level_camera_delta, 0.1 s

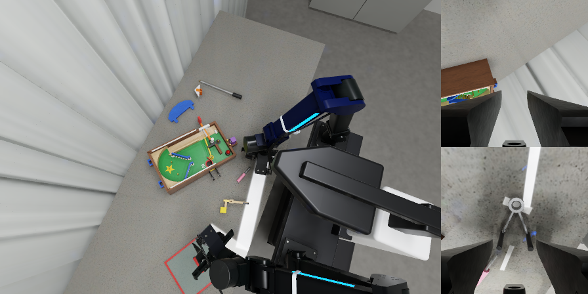R 173 934 211, -4 98 -17, 98 1 -18, 58. L -69 744 -105, -71 64 30, -65 -44 -62, 30. Camera 962, 0 96 28, 100 0 0

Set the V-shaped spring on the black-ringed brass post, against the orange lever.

R500500500500500500496 L500500500500500500499
